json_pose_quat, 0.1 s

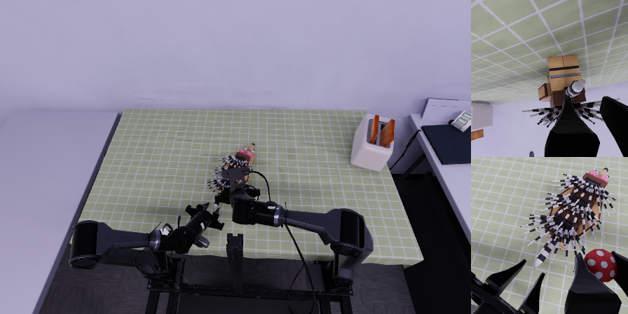R 222 49 214, 63 12 -76, 19 -98 0, 31. L 195 139 112, 74 -26 -63, 42 90 12, 35. Camera -195 18 1016, 57 4 -82, 3 -100 -2
{"right": {"position": [0.222, 0.049, 0.214], "rotation": [0.033, -0.935, -0.091, -0.342], "gripper": 0.031}, "left": {"position": [0.195, 0.139, 0.112], "rotation": [0.431, 0.221, 0.874, -0.038], "gripper": 0.035}}

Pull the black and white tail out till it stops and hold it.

{"right": {"gripper": 0.000}, "left": {"position": [0.198, 0.139, 0.107], "rotation": [0.427, 0.229, 0.875, -0.021], "gripper": 0.034}}
